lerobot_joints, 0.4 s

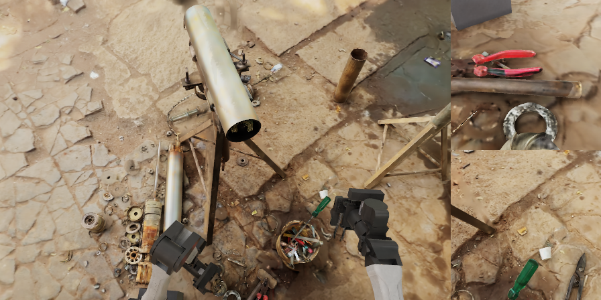R joints 0 72 71 -41 -1 0, 334 -304 415, 74 3 -67, 2 -100 -2, 73. L joints -28 125 30 -3 60 100, 108 111 77, -47 -73 -49, -84 54 0, 56. Camera 39 75 1387, 46 3 -89, 7 -100 1
{"right_j1.pos": 0.4, "right_j2.pos": 71.9, "right_j3.pos": 70.8, "right_j4.pos": -41.4, "right_j5.pos": -0.9, "right_j6.pos": 0.5, "right_grip.pos": 99, "left_j1.pos": -27.8, "left_j2.pos": 125.0, "left_j3.pos": 29.8, "left_j4.pos": -3.0, "left_j5.pos": 60.0, "left_j6.pos": 99.7, "left_grip.pos": 75}

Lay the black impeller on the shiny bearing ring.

{"right_j1.pos": 0.4, "right_j2.pos": 71.9, "right_j3.pos": 70.8, "right_j4.pos": -41.4, "right_j5.pos": -0.9, "right_j6.pos": 0.5, "right_grip.pos": 99, "left_j1.pos": -27.9, "left_j2.pos": 124.2, "left_j3.pos": 28.6, "left_j4.pos": -2.2, "left_j5.pos": 61.9, "left_j6.pos": 98.7, "left_grip.pos": 61}
